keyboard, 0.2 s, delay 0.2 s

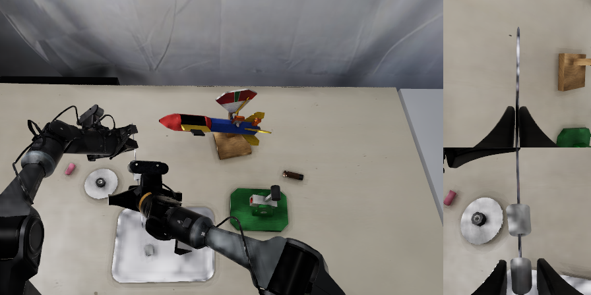R -166 790 307, -39 76 52, 92 35 19, 23. L -201 787 436, 53 76 38, 76 -62 17, 2. Camera 926, 4 88 48, 100 -4 0

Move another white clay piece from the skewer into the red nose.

R> w1 x9 L> x2
